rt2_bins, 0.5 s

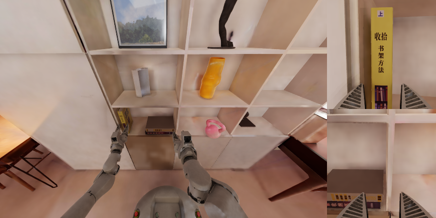R 459 -74 221, 93 4 -37, 4 -100 0, 54. L 612 377 136, 99 15 0, 15 -99 0, 59. Base. Camera 52 25 717, 81 1 -59, 0 -100 0

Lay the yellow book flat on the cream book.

0 128 128 128 128 128 128 139 142 126 128 128 128 128 128 128 128 128
